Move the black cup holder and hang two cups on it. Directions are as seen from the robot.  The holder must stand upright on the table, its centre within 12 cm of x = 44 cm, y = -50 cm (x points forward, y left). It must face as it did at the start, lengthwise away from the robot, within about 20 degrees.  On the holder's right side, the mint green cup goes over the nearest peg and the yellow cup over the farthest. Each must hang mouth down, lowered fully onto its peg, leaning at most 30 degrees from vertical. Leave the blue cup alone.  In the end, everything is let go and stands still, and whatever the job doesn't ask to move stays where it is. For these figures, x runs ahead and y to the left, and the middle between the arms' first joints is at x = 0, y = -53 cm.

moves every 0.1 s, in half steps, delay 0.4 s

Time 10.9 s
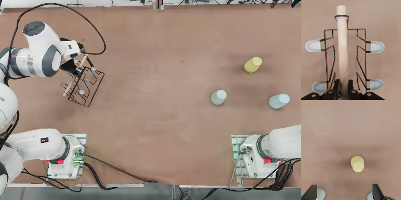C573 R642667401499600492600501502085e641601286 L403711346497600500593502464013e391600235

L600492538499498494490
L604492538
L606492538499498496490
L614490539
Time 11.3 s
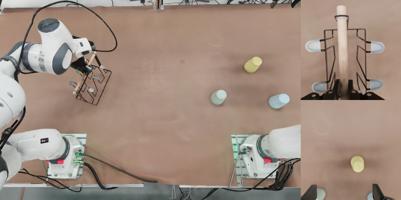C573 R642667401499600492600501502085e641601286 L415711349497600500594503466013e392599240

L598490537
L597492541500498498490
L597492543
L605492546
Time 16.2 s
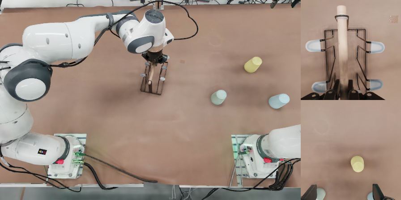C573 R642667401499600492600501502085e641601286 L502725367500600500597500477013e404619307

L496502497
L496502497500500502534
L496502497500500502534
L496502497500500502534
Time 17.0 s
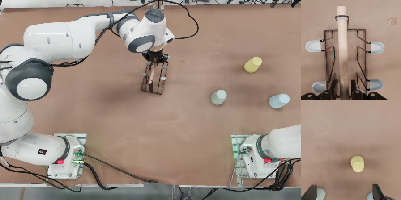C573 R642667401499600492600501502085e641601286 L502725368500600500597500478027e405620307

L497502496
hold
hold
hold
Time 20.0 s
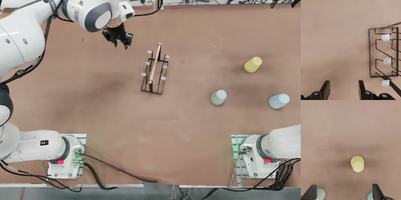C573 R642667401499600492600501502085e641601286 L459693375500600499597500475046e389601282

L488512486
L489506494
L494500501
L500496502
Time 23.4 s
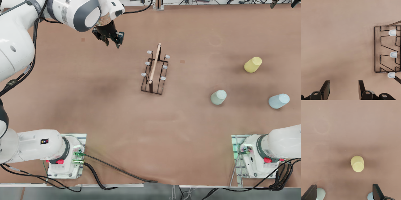C573 R641668401499600492600501503085e640601286 L452688373500600499597500477046e389599272

R388588386506462501500e492472392
R391598366508460501500e500474381
R395608349508458501500e507478374
R405614334508456501500e517482371
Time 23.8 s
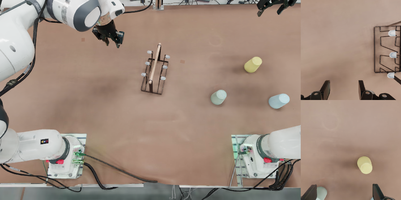C573 R629676397500600492599501514085e638600282 L452687373500600500597500477046e389599272

R419618324508454501500e527486370
R434616318510454503500e537492374
R452614316510456503500e547498377
R468608318510458503500e552504384
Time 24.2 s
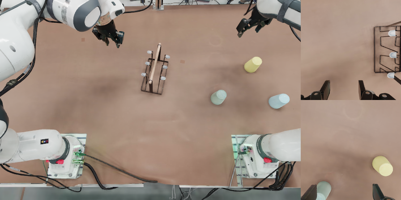C573 R611692381501600493595501533085e637597271 L452687373500600500597500477046e389599272

R481600326509460505500e557508393
R491590341509462505500e559512403
R501578359509466505500e560514415
R506564382507472505500e556514427
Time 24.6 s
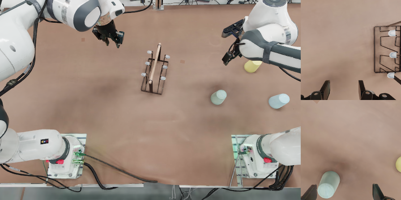C573 R598710357502600495585501552085e639596258 L452687373500600500597500477046e389599272

R508546406507476505500e550514440
R506526436507482505500e541512453
R505510464505488505500e531510464
R502498484506492503500
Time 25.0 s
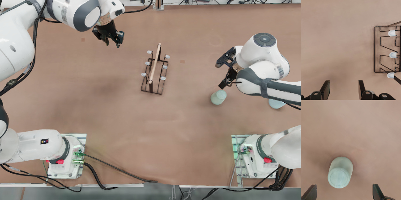C573 R595725334502600497575501566085e645597247 L452687373500600500597500477046e389599272

R501494494506496503500
R499494496506496503500
R499494496504496503500
R501494494504496503500
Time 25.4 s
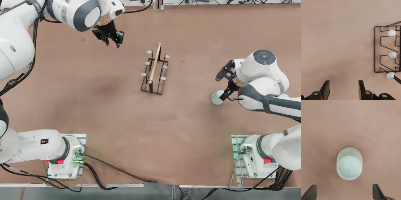C573 R596731325501600498570501572085e648598243 L452687373500600499597500477046e389599272

R501494494
R501496494
R501498496
R502498498
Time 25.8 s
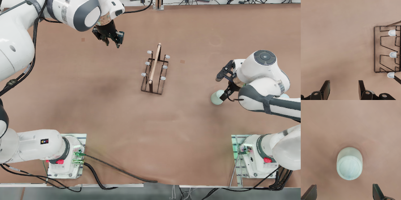C573 R596731325501600498569501572085e649598242 L452687373500600499597500477046e389599272

hold
hold
hold
hold
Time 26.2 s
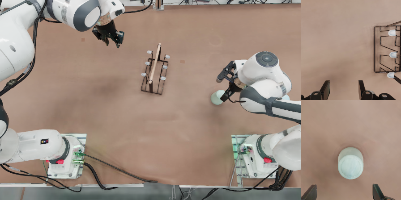C573 R596730324500600500568500573085e650598240 L452687373500600499597500477046e389599272

hold
R494524511
R491546523
R490570527
R492584527
R495574520494500497500
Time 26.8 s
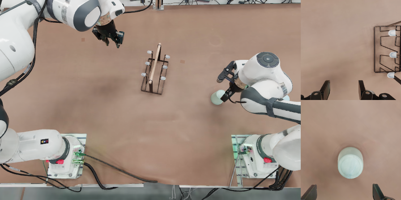C573 R596730324500600500568500573085e650598240 L452687373500600499597500477046e389599272

R498570516494500497500
R498558514
R498550514
R498538514
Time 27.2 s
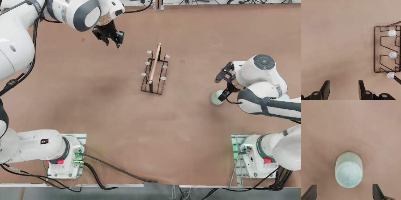C573 R595736326499600502568500573085e647597247 L452687373500600499597500477046e389599272

R500534512
R500532512
R500530512
R500532512
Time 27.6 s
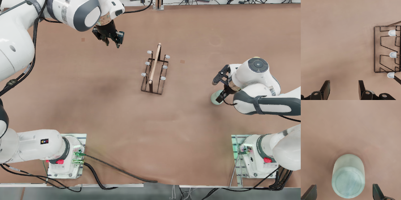C573 R595744327499600501568500573085e641596255 L452687373500600499597500477046e389599272

R500534512
R500534512
R502530512
R503524510
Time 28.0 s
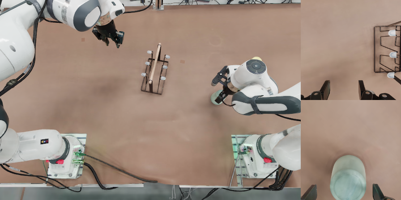C573 R595747327499600501568500573085e639596259 L452687373500600499597500477046e389599272

R502518512
R500512512
R500510514
R500510514
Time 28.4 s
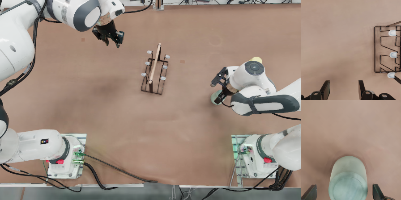C573 R595750327499600501568500574085e637596262 L452687373500600499597500477046e389599272

R500510512
R503510508
R501508504
R500504502
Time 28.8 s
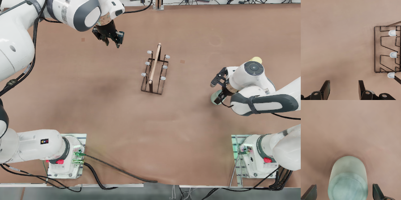C573 R595750327499600500568500574085e636596263 L452687373500600499597500477046e389599272

hold
R498496498
R498496498
R500496498
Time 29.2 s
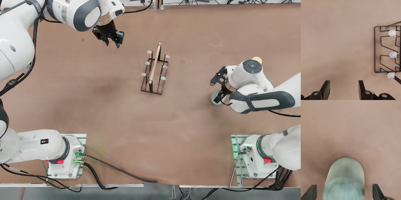C573 R595752328500600499569501573085e635597266 L452687373500600499597500477046e389599272

R500496498
R502496498
R502496498
R500496498
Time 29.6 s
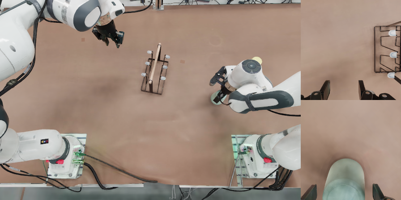C573 R595752329500600499568501573085e634597267 L452687373500600499597500477046e389599272

R501496496
R501496496
R501496496
R503496496
R503496496
R503498496
R503498494
R503500494
R503500496
hold
R500500500500500500460
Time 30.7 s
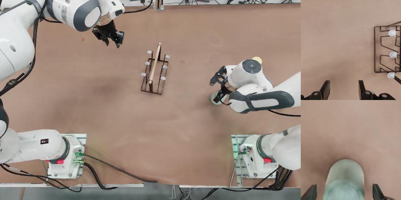C573 R595752329500600500568500573085e635597266 L452687373500600499597500477046e389599272

R500502500500500500460
R500502500500500500460
R500502500500500500460
R500502500500500500460
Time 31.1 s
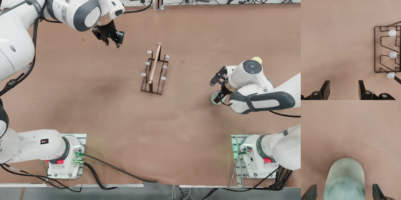C573 R595751328500600500568500573084e635597266 L452687373500600499597500477046e389599272

R500502500500500500460
R496470501500498500460
R494440501500494500490
R467404508500486500490
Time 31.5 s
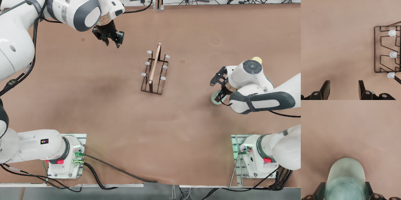C573 R595751328500600500568500573062e635597265 L452687373500600499597500477046e389599272

R438374514500480500490
R398368523500476500490
R370378525500476502490
R353394525498476502490
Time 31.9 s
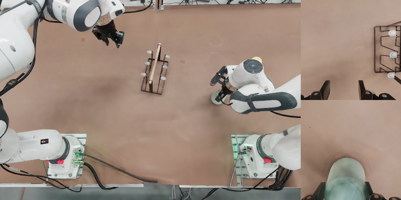C573 R595749328500600500567500574062e637596263 L452687373500600499597500477046e389599272

R347410526494476501490
R345418528492476499490
R342424531490476499490
R340430535488476498490
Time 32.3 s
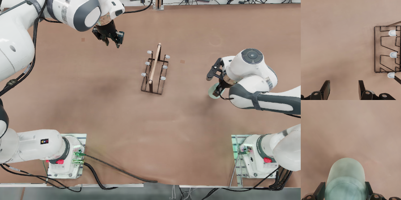C573 R584731332500600503558498581062e642596253 L452687373500600499597500477046e389599272

R336434537488476498490
R348448534488478498490
R361462530488480498490
R374474526488482498490
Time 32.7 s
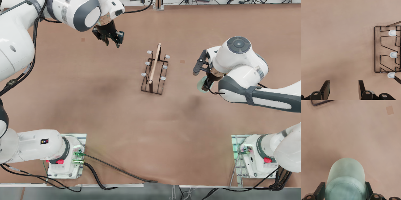C573 R565716335500600505547496588062e639596254 L452687373500600499597500477046e389599272

R400488521490486499490
R400492521490488497490
R403496519492486497490
R401496519492486497490
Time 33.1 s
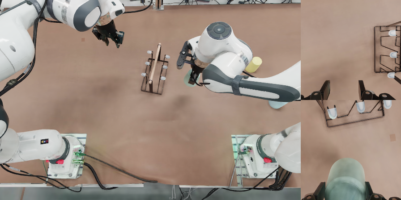C573 R547705340499600504537497593062e632597262 L452687373500600499597500477046e389599272

R407500520494488497490
R427504519495490495490
R437510518495492495490
R445512517495492495490
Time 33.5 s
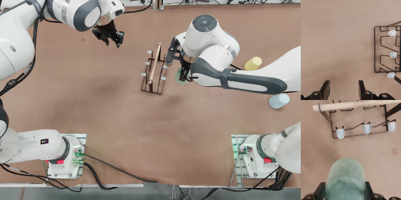C573 R535702342498600502531498595062e626598268 L452687373500600499597500477046e389599272

R449512517497494496490
R454512514497494494490
R456512512497494494490
R458512511497494494490
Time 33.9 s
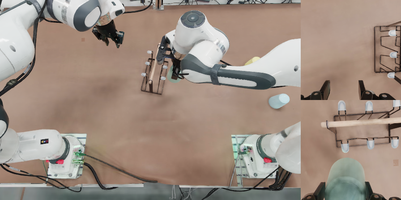C573 R526701344498600501527499596062e621600273 L452687373500600499597500477046e389599272

R458512511497494496490
R460514513497496496490
R466514512497496496490
R472514510497496496490
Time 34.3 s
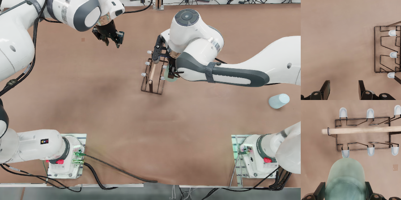C573 R522700345498600501525499597062e618601275 L452687373500600499597500477046e389599272

R477514507497498496490
R479514505497498494490
R481514504497498494490
R481514506497498494490
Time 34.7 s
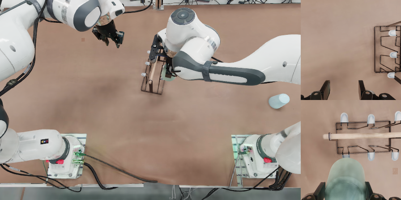C573 R520700346498600501524499597062e617602277 L452687373500600499597500477046e389599272

R479514507
R483510508
R491504509
R497498506
